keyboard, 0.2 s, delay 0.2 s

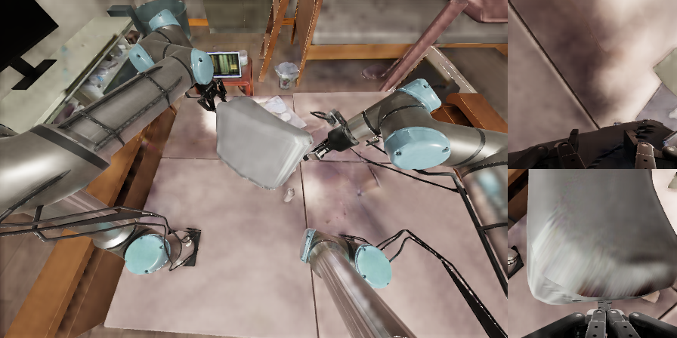R 191 480 272, -51 86 1, 60 34 72, 1. L -153 474 525, 39 91 -15, 52 -8 85, 57. Camera 766, -2 91 42, 100 2 0

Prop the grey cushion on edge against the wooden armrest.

R> a11 s5 k1 e1 j1 x1 L> a4 w2 k1 e1 j1 x1
